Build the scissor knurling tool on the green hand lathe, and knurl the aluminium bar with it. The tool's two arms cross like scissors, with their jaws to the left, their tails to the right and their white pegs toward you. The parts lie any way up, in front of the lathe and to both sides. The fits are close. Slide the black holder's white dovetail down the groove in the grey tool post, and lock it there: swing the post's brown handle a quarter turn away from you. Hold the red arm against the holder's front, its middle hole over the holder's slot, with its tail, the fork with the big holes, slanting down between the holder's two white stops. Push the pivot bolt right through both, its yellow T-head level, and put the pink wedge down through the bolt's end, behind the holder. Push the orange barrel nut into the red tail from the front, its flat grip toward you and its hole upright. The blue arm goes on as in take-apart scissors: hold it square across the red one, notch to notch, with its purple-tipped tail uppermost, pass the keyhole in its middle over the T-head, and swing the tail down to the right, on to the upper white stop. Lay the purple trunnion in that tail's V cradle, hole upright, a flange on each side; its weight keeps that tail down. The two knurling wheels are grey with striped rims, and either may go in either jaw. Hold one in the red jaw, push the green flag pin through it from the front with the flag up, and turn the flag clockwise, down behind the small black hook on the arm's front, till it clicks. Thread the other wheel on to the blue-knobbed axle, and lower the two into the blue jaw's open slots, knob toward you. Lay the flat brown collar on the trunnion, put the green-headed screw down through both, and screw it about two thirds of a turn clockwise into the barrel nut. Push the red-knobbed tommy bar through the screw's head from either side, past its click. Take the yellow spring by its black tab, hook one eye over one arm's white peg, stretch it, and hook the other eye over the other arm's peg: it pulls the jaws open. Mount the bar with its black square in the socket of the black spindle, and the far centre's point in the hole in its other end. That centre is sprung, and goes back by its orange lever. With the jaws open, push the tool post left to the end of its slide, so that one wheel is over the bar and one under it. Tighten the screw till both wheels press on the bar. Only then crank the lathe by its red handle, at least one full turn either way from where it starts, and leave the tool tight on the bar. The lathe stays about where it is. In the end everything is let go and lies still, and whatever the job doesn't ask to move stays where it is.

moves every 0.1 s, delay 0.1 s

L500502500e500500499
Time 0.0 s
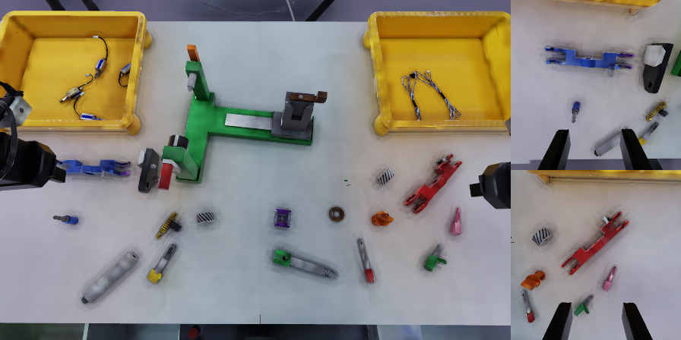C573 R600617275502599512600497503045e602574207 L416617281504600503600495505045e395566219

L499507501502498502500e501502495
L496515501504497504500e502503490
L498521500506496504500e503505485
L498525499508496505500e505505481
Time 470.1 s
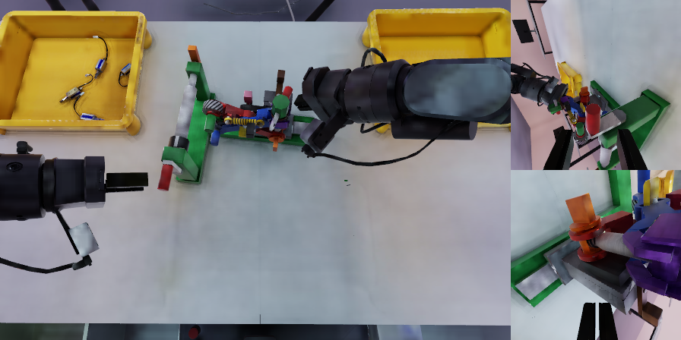C573 R523626322437571532437430533000e599539267 L460613278586548516451587506039e384549217

R488498500
R488498500
R488499500
R489499500
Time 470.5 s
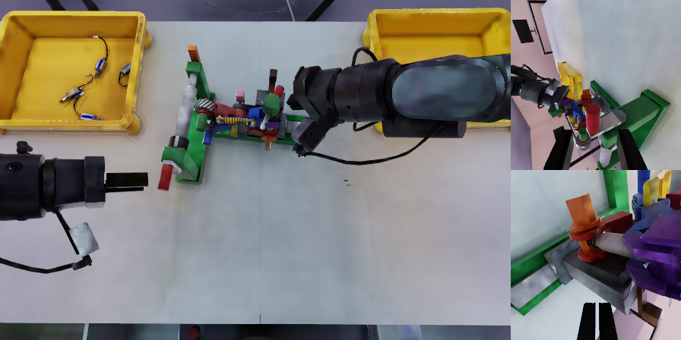C573 R519626322437571532437430533000e596538270 L460613278586548516451587506039e384549217

R490499500
R491498500
R491498500
R491499500
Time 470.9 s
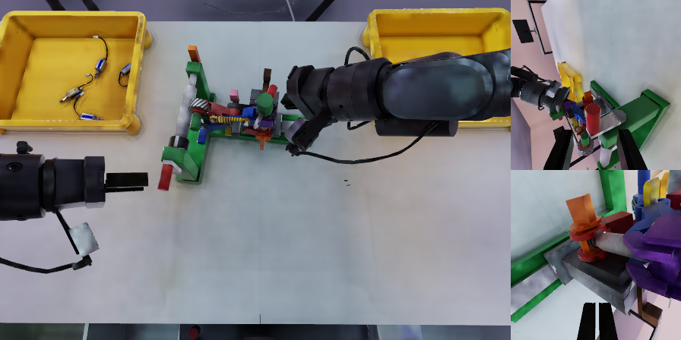C573 R517626322437571532437430533000e593537271 L460613278586548516451587506039e384549217

R492499500
R493498500
R493498500
R493499500
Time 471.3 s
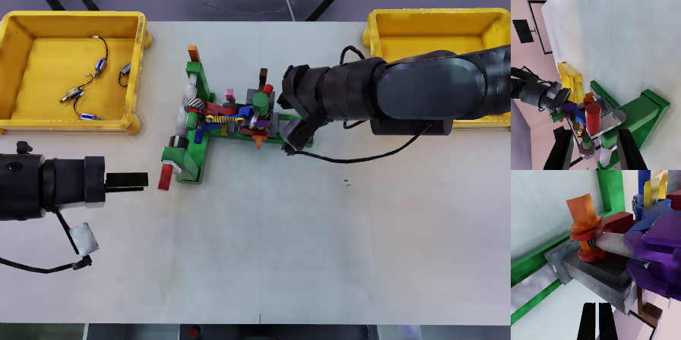C573 R515626322437571532437430532000e592536273 L460613278586548516451587506039e384549217

R494499500
R494498500
R495498500
R494498500
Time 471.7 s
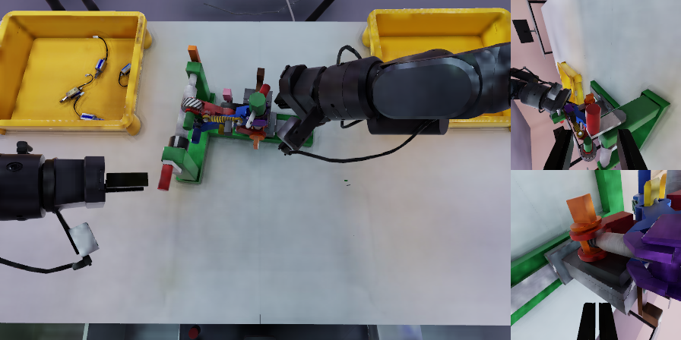C573 R514626323437571532437430532000e590536273 L460613278586548516451587506039e384549217

R494498500
R494498500
R494498500
R494498500
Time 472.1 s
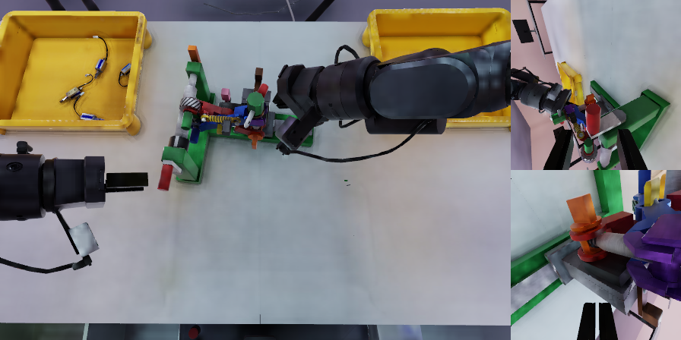C573 R513626323437571532437430532000e589535274 L460613278586548516451587506039e384549217

R494498500
R493499500
R494499500
R496498500
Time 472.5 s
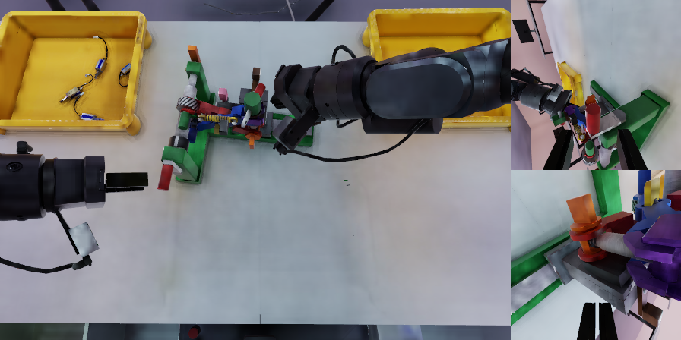C573 R511626323437571532437430532000e588535275 L460613278586548516451587506039e384549217

R497498499e496496503
R497498499
R497499500
R497499500
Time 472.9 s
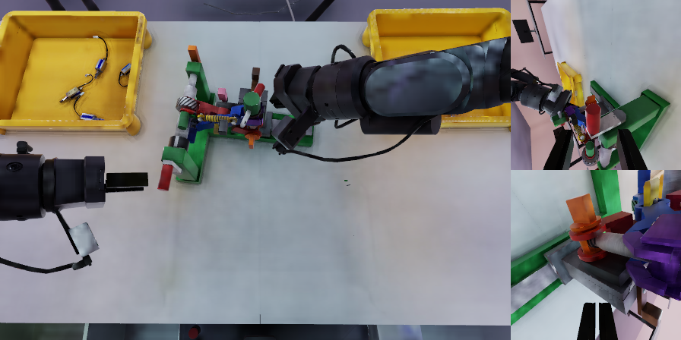C573 R511626323437571532437430532000e588535275 L460613278586548516451587506039e384549217

R497499500
R498499499
R498499499
R497499500
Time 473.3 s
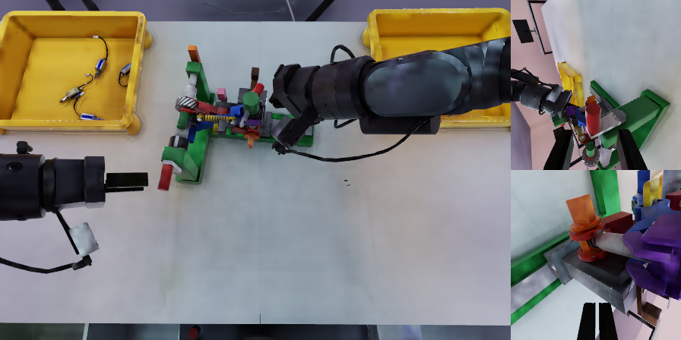C573 R511626323437571532437429532000e588535275 L460613278586548516451587506039e384549217

R497499500
R496499500
R497500500
R496500500
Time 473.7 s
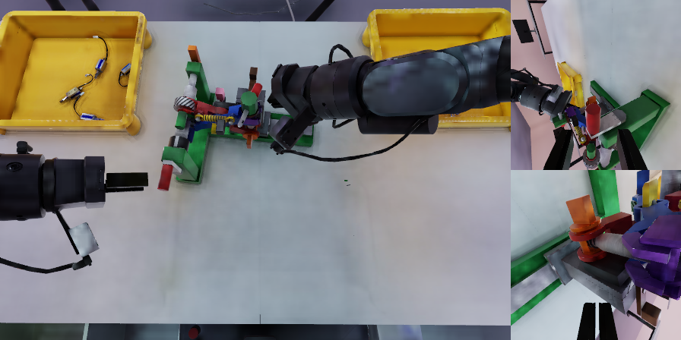C573 R510626323437571532437429532000e587535275 L460613278586548516451587506039e384549217

R497500500
R497500500
R497500500
R497500500
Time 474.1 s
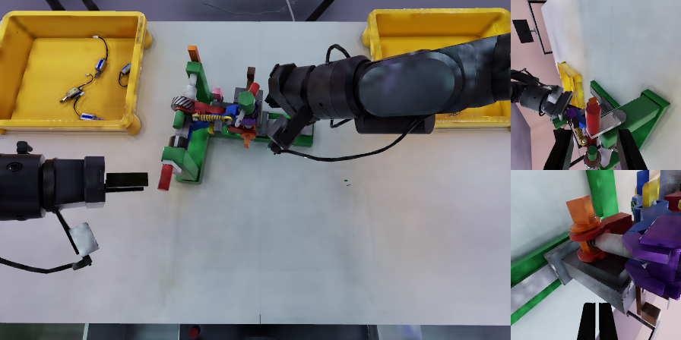C573 R509626323437571532437429532000e586534276 L460613278586548516451587506039e384549217

R500500500
hold
hold
hold
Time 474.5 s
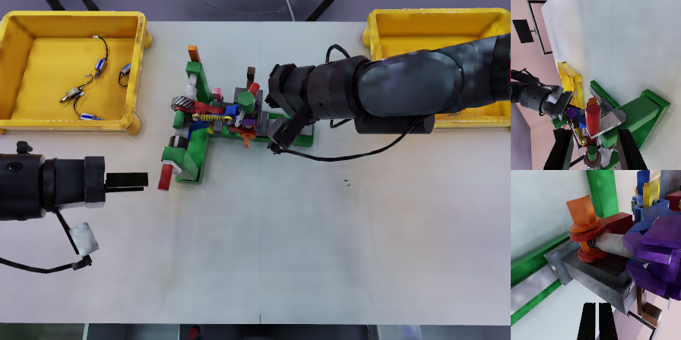C573 R509626323437571532437429532000e587534276 L460613278586548516451587506039e384549217

hold
R507489500500500500530
R514478500500500500530
R510483502501500500519
R505496502
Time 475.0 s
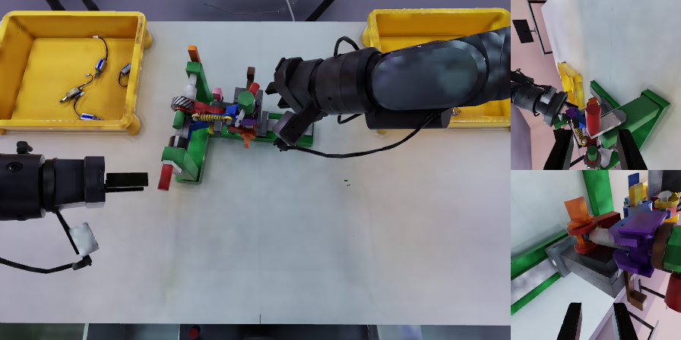C573 R511621323436570532437429532028e589531275 L460613278586548516451587506039e384549217

R503502500
R503502500
R504502500
R504502500
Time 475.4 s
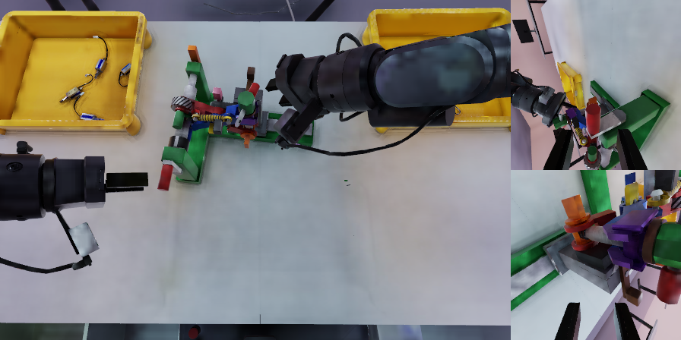C573 R511620323436570532437429531029e590530275 L460613278586548516451587506039e384549217

R503501500
R502501500
hold
hold
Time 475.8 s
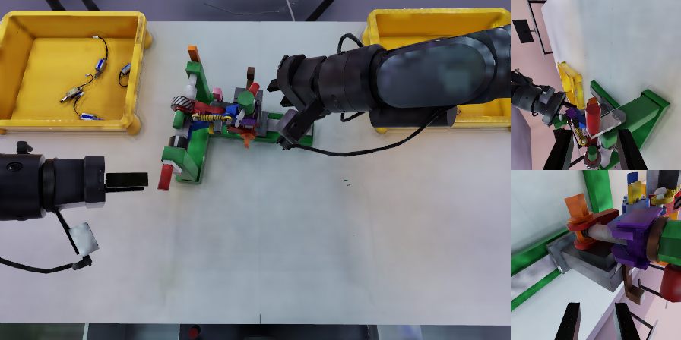C573 R512620323437571532437429531029e590529275 L460613278586548516451587506039e384549217

hold
R500480510
R500460520
R498468518
R498490505
hold
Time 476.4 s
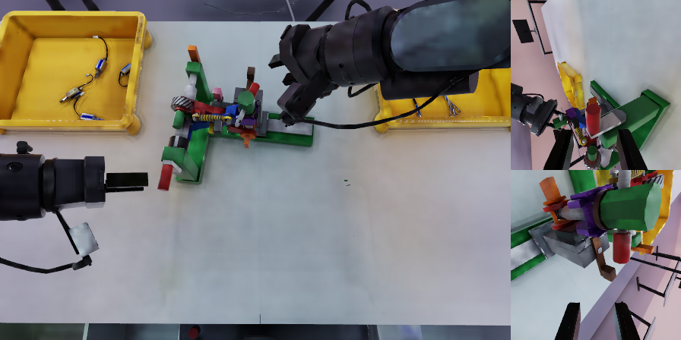C573 R513610328437571532437429532029e591525275 L460613278586548516451587506039e384549217

hold
R498499500
R498499500
hold
hold
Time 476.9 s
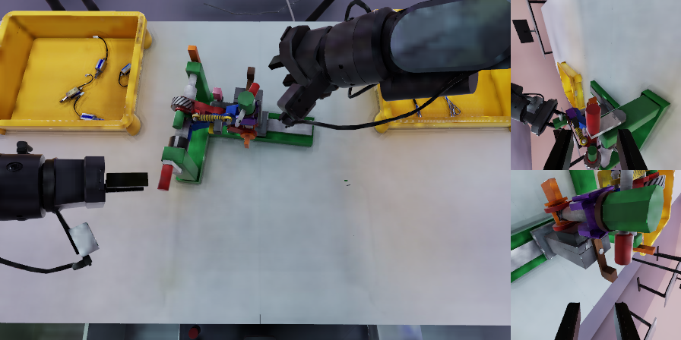C573 R512611328437571532437429532029e591525275 L460613278586548516451587506039e384549217

hold
R499498501e499498501
R494494503501501502500e498499501
R488489507502503505500e498501501
R483483510503503508500e497502501
R480479514504504510500e497503502
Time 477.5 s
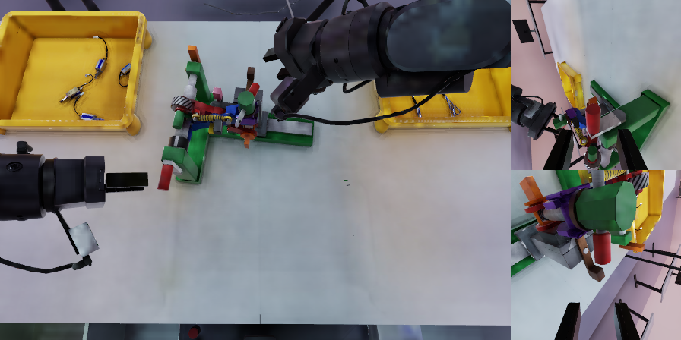C573 R508606331433565536443424531029e590524275 L460613278586548516451587506039e384549217

R479475518505507511500e495503502
R479471521506509512500e494502503
R479467523506510512500e494503503
R482466526505512512500e494504503
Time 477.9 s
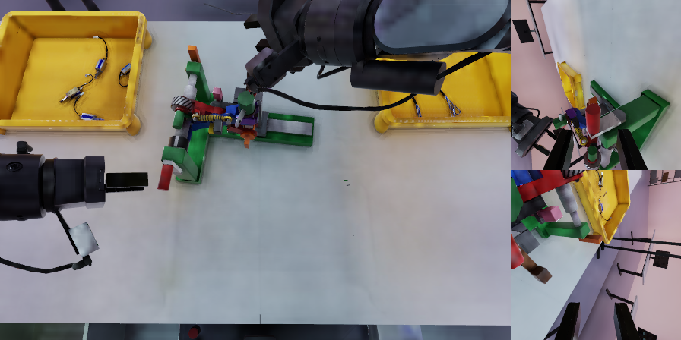C573 R500595339429551548459414531029e588526276 L460613278586548516451587506039e384549217

R487468527504514512500e494506502
R493470528504516511500e494506502
R500474528502518510500e493505502
R505480525500519507500e493505502
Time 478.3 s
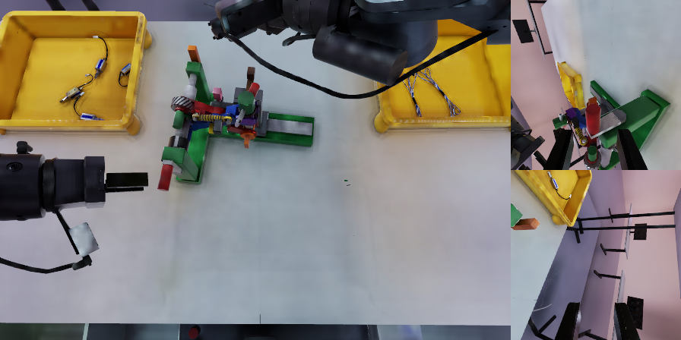C573 R496580352436535569484407532029e585528277 L460613278586548516451587506039e384549217

R509486522498519505500e493506502
R512493518495519503500e492507502
R516502513492519501500e492506502
R516509505490518499500e492506502
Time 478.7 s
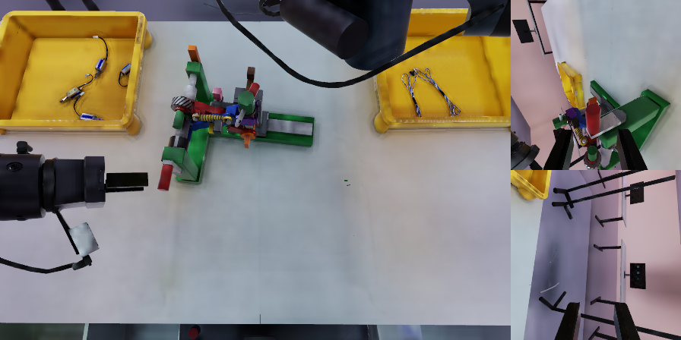C573 R501576360455536581497408539029e582530278 L460613278586548516451587506039e384549217

R516515498487516497500e493507502
R514520490484513496500e493506501
R513523483482511494500e493506501
R509524476481508494500e493506501
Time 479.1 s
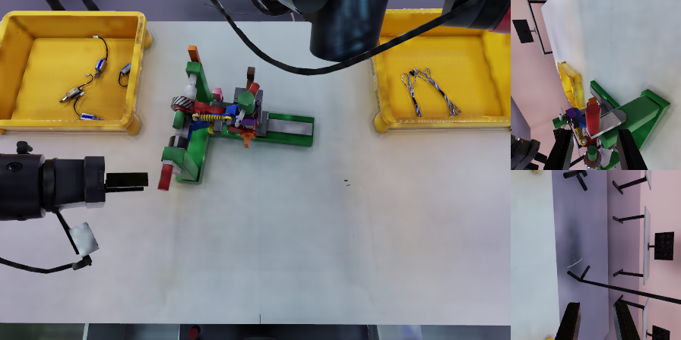C573 R508583358476555580502418557029e579532279 L460613278586548516451587506039e384549217

R506523471481505494500e494506501
R505522467480503493500e494505501
R502519464480500494500e494505501
R500515464481498495500e495505500
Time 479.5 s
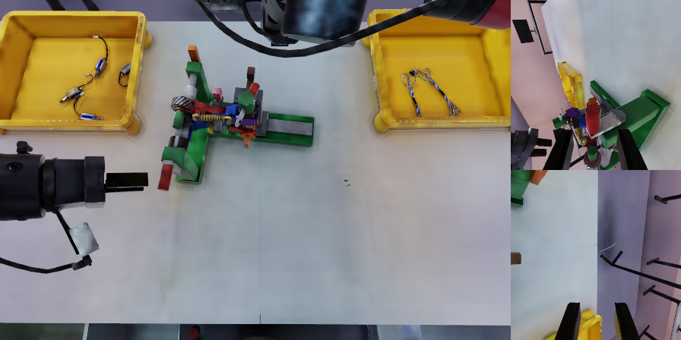C573 R511593345488578561499438579029e576534279 L460613278586548516451587506039e384549217

R499513464483498496500e495505500
R498510467485497496500e496504500
R498507471486496497500e496503500
R498504477489497498500e498502500
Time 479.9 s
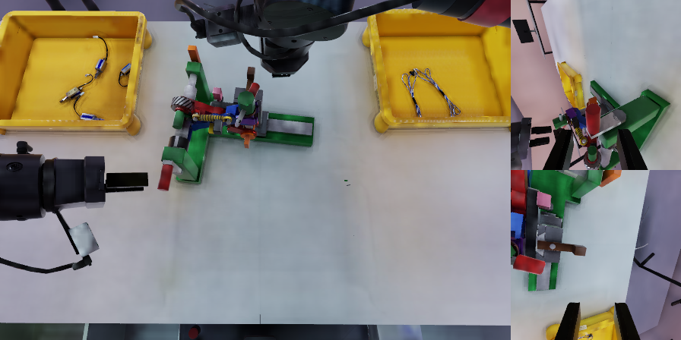C573 R510598329492593537490463592029e574535279 L460613278586548516451587506039e384549217

R500503484492498499500e499502500
R500502490496498499500e500502500
R501501497e500501500
hold
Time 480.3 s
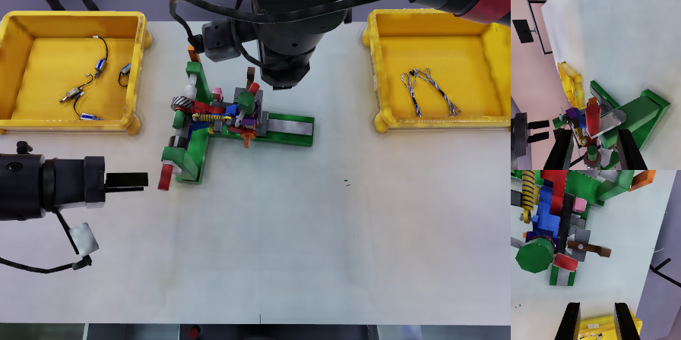C573 R510598324493595530487469594029e573536280 L460613278586548516451587506039e384549217

hold
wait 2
R497501497497498499500e495500501
R490501489492493496500e483500503
R481499479486488493500e468498505
